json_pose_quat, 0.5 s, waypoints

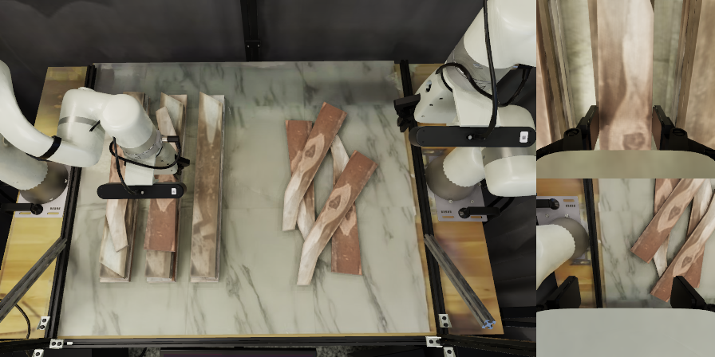R 2 -360 299, 0 0 -100, 1 100 0, 88. L -3 200 71, 0 0 -100, 0 -100 0, 56. Camera -343 -59 954, 34 0 -94, -1 -100 -1
{"right": {"position": [0.002, -0.360, 0.299], "rotation": [0.000, -0.006, -1.000, -0.002], "gripper": 0.088}, "left": {"position": [-0.003, 0.200, 0.071], "rotation": [0.002, 1.000, 0.001, 0.000], "gripper": 0.056}}

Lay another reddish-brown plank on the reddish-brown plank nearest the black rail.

{"right": {"position": [0.002, -0.360, 0.300]}, "left": {"position": [-0.003, 0.201, 0.065], "rotation": [0.002, 1.000, 0.005, 0.000], "gripper": 0.068}}
